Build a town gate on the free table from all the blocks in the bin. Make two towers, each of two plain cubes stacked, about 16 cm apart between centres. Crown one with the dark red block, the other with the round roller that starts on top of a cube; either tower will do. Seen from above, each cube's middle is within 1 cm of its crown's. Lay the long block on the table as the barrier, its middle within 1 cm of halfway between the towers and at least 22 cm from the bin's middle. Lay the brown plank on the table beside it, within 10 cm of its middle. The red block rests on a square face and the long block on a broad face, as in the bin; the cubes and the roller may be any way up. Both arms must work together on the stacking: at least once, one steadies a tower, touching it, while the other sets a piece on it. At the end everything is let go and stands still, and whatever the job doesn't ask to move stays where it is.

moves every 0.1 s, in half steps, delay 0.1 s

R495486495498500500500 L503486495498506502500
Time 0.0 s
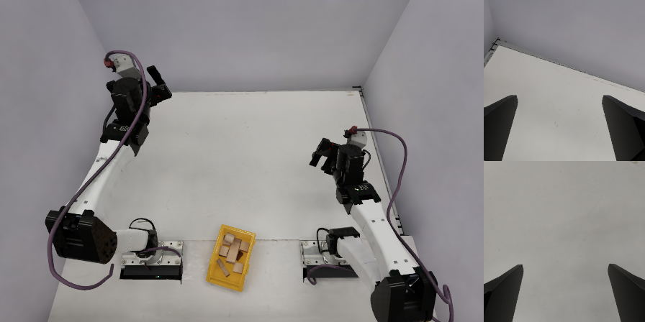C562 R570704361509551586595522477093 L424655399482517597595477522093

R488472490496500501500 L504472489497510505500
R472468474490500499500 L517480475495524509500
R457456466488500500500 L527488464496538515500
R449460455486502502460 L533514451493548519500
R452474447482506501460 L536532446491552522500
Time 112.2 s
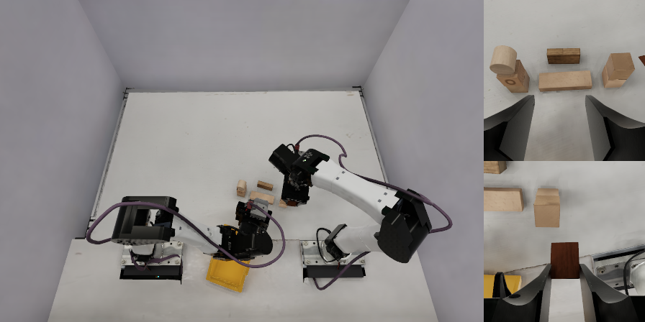C562 R539716328508599515597495476030 L511720324530522593595502469057

R479508548500502516490 L578512509506492497500
R476498532502500516490 L575512513506492497500
R473488520506498515490 L552504512506492497500
R474484516506498515490 L544506514506494497500
R474484516506498515490 L539504514506494497500
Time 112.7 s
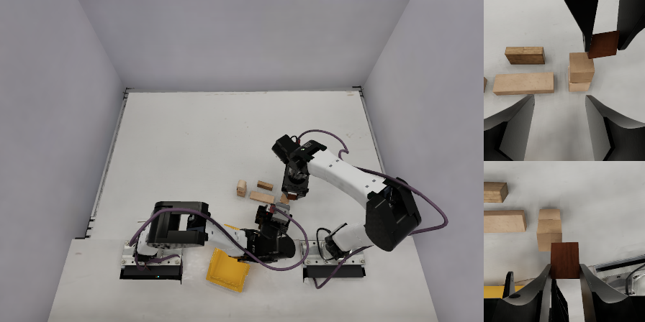C562 R540720333508599512596495474030 L526726324530522593595502469057

R476484516506500513490 L541506516506494497500
R478486513506500513490 L535506517504494499500
R485488510505500509490 L522506515504494499500
R492494503503500506490 L514504514504494497500
R498494500 L510506511504494499500
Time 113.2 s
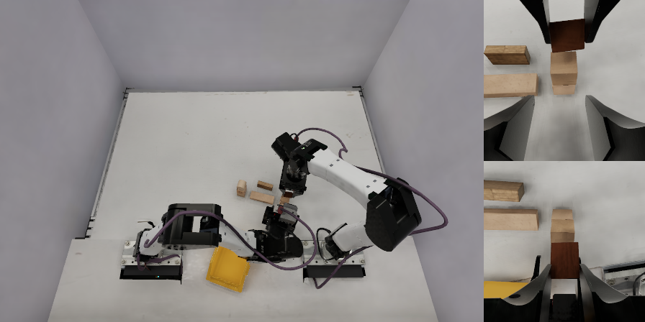C562 R537718335502599514597501475030 L531730325529522593595502470057

L510508511504494499500
L512506510504496497500
L512504510503496495500
L510502511503494495500
L508498511504494497500
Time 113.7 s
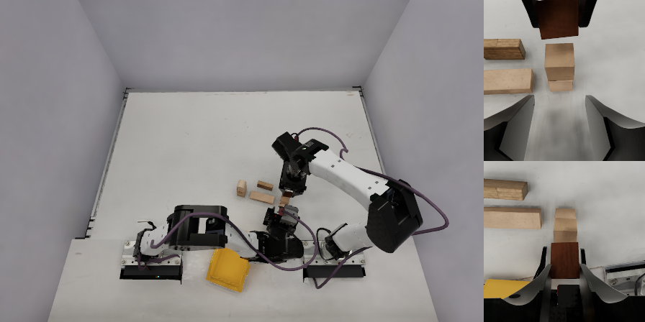C562 R537718335501599514597503475030 L532734325529522593595502470057

L508494511504494497500
L506488511504494497500
L506486511504494497500
L504488512504496497500
L504488512504494497500
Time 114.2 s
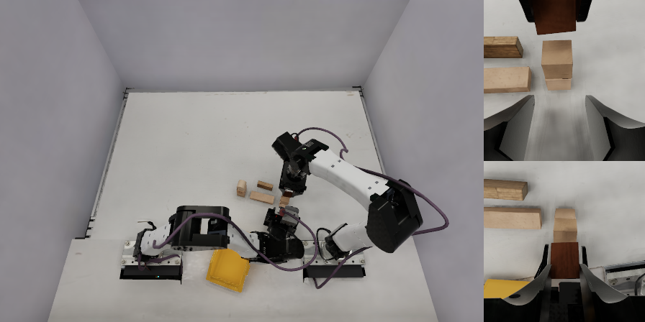C562 R537718335501599514597503475030 L533734325529522593595502470057

L501490510504496497500
L501492506
L497496505
L496498503
hold
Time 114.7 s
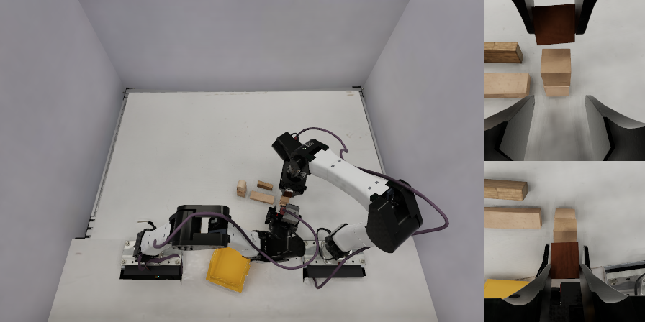C562 R537718335501599514597503475030 L534733326528520594596501471057

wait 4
L498502498
hold
hold
hold
R495504497504506497490 L497508509
R493506491507510495490 L499512518
R493510491507510495490 L500514528
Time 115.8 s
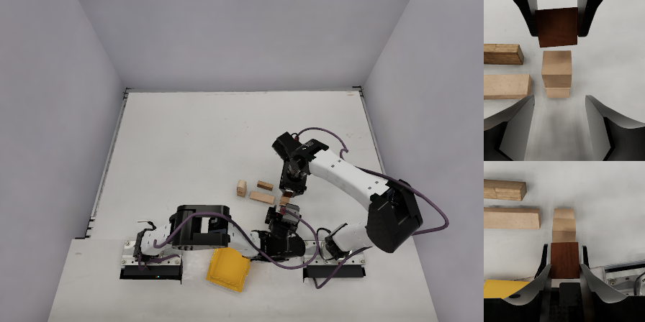C562 R537718335502599515597502474030 L534733326527519594596501472057

R495512491506508497490 L503516532
R501518494502506498490 L508512525
R503522493 L513510518498506500500
R503522491 L514506510498508500500
R503526491 L513506504498508500500
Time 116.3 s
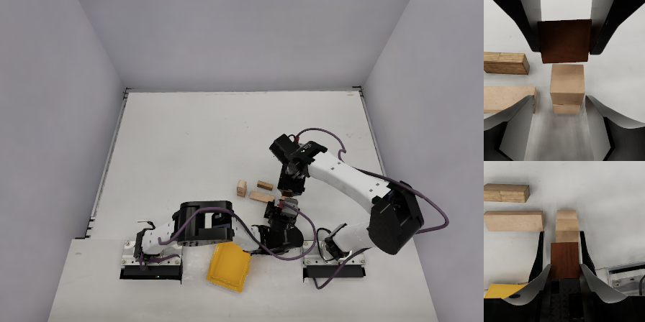C562 R536717335503598518596502472030 L533735332525519595597502475057

R503530491 L512504500498506500500
R503534491 L510504497496506499500
R501534492 L510504497496506499500
R501528492 L510504497496506499500
R501524492 L510502497496506499500
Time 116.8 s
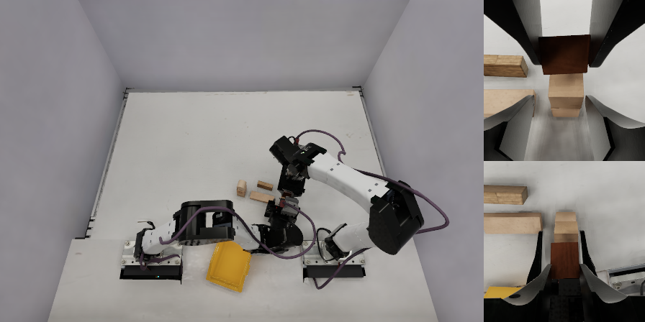C562 R536719335503598518596502472029 L534735333525519595596502474057

R501524492 L508502497
R503522491 L506500497
R502522490
R502520490
R499512494
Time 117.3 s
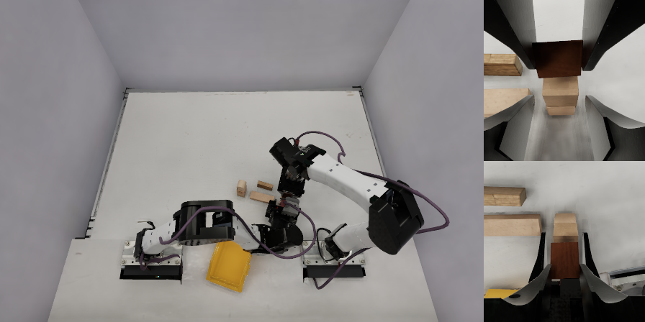C562 R536721334504598518596502471029 L535736333528520594596502471057

R498506498
R500504500
hold
hold
hold
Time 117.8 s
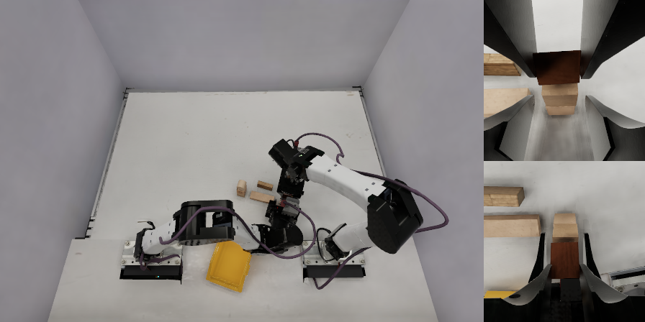C562 R536722334504598518596501471029 L535736333528520594596502471057

L500496500502498500467
L500496500502498500467
L500496500502500500476
L500496500502500500494
L500496500502500500494
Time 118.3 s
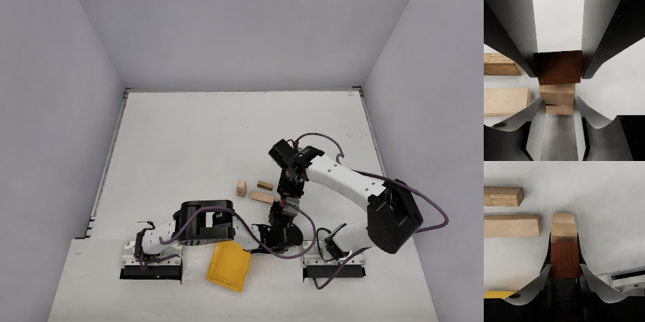C562 R536722334504598518596501471029 L535736333528520594596502471030

L500496500502500500494
R498502498 L500496500502500500504
R495502497496500501490
R496508499
R496512499
R494512499
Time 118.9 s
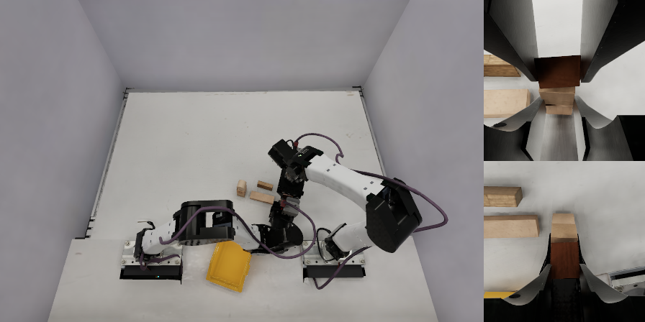C562 R536723334505598517596500471029 L535735333528520594596502471030

R494512499
R496512499
R495510497
R497508496
R497506496
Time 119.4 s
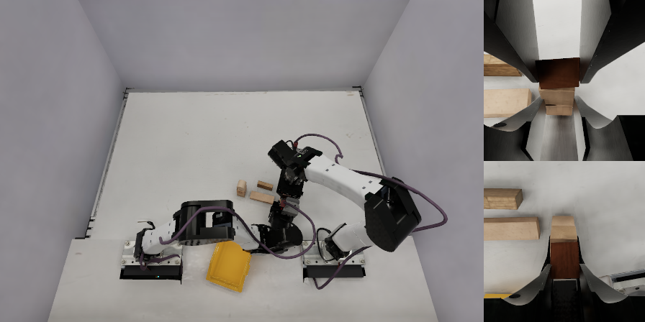C562 R536724334505598517596501471029 L534736333528520594596503471030

R497506496
R497506496
R497506496
R497506496
R497506496
R497504496
R497504496
R498504498
hold
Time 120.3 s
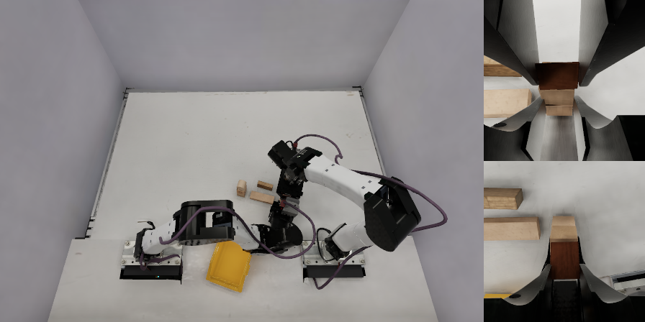C562 R536724334504599517596501471029 L534735333528520594596502471030

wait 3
R502500500
R504498501500502498490
R505498505
R505498509
R503500508
R503500508
R503500508
R503500508
R503498508500500500517
R503498508502500500517
R503496510502502500514
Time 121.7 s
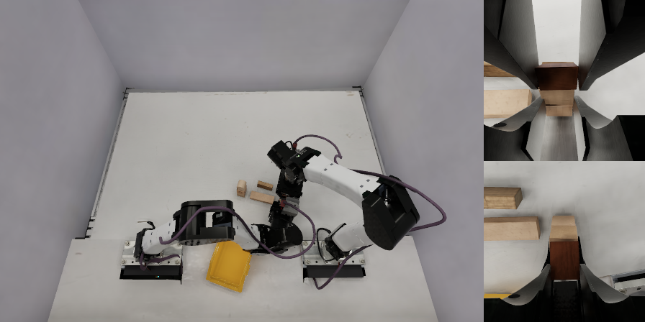C562 R536725334505599515596500471037 L534735333527519594596502472030

R501490508 L502504500
R499488508 L504506497
R499488506 L504506497
R497488507 L504506497
R496472501 L504506497
R497456494504498499500 L504506497
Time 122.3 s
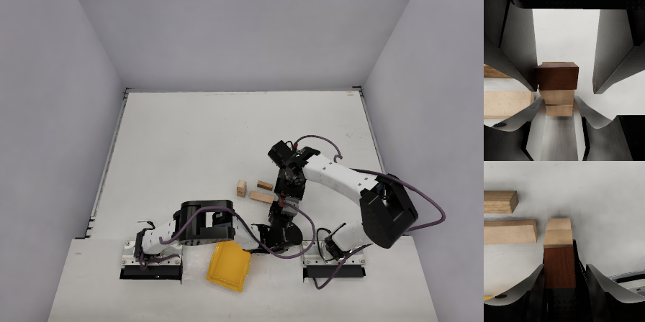C562 R536726334505599515595500470045 L534735333526518595596501473030

R498430500 L504506497496502503526
R501412506 L502506498498502502526
R505430503 L500504498498500500521
R515434508
R524436513495500495500
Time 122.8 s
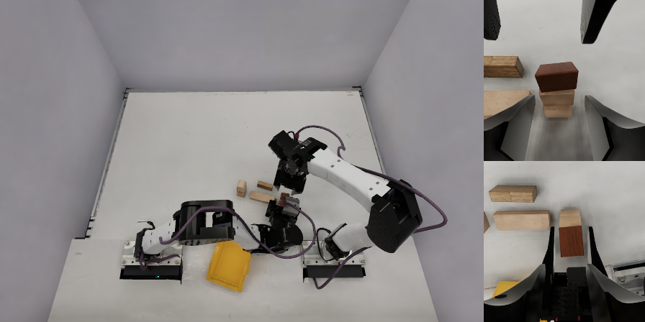C562 R534714336502598518595503470045 L534735333527519594596502472055

R522444515495500495500
R514464510495498495500 L498496488500502500500
R509492495491496493500 L494490475
R506506489491496493500 L490482459500506500500
R503502493493496495500 L484472446500508500500
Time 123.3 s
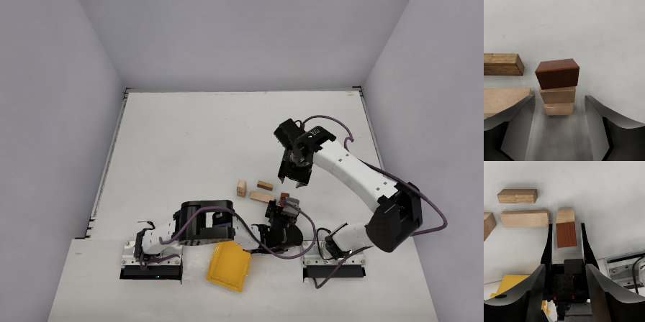C562 R537706339503598518595502468045 L534736332528520594596503471055

R499500496495496497500 L479454442502508498500
L481444452502508498500
L481444464502506498500
L479462479
L478472485502502502500
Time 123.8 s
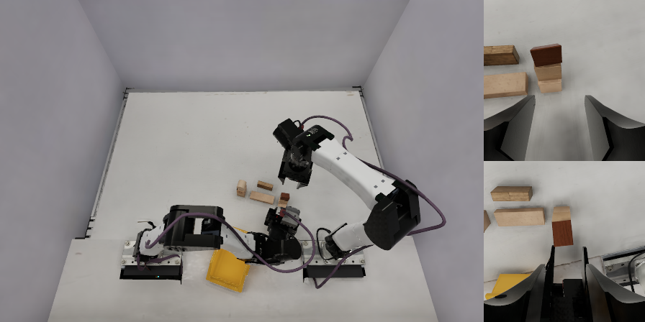C562 R538706339505599516595500469045 L534729322535521591593501464055

L478478487
L478478487503502504500
L484472486
L484472486502502500500
L484474488
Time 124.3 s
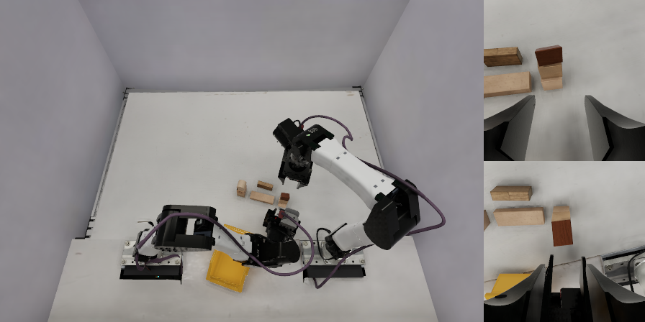C562 R538706339505599515595500470045 L532725320537521590592502462055

L484478488502502500500
L484480490
L485486492
L487490496
L488492498
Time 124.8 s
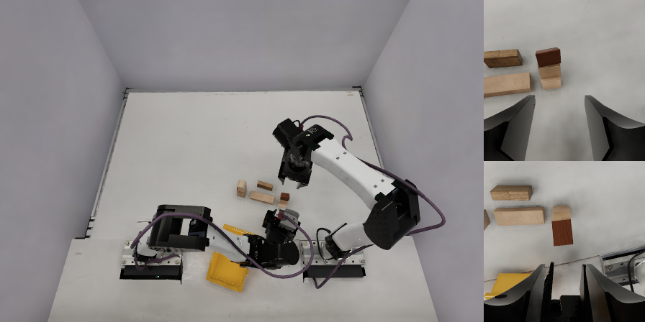C562 R537706338505599515595500470045 L532723318539521590592502460055

L488492498
L488492498
L490492499
L492494499
L494496501
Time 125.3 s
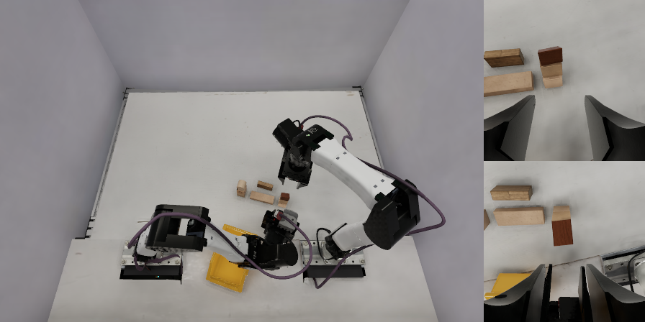C562 R537706338505599515595500470045 L531722318539521590592502460055

L496498503
hold
hold
hold
hold
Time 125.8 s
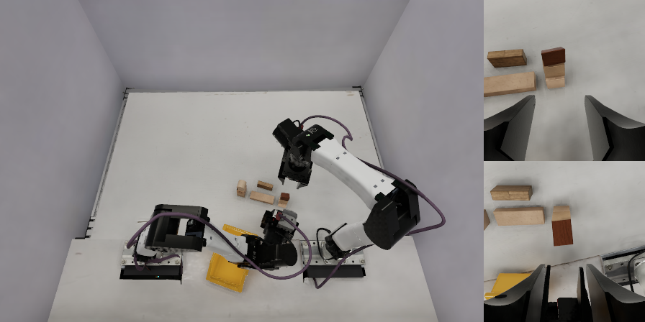C562 R537706338505599515595500470045 L530722318538520590592502461055

hold
hold
hold
hold
hold
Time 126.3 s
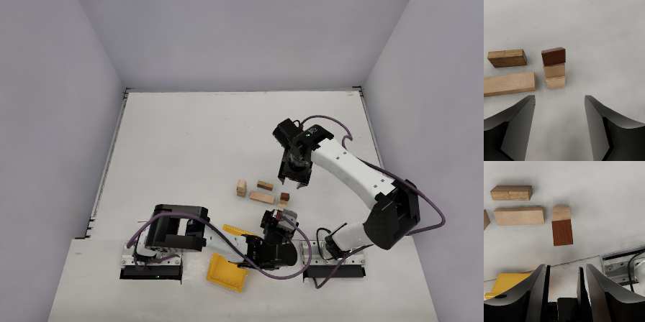C562 R537706338505599515595500470045 L530722318538520590592502461055

hold
hold
hold
hold
hold
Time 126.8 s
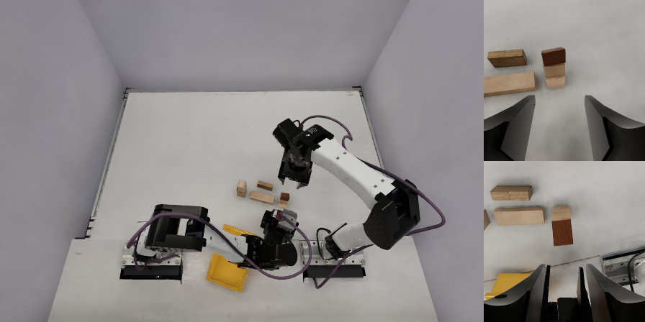C562 R537706338505599515595500470045 L530722318538520590592502461055

done
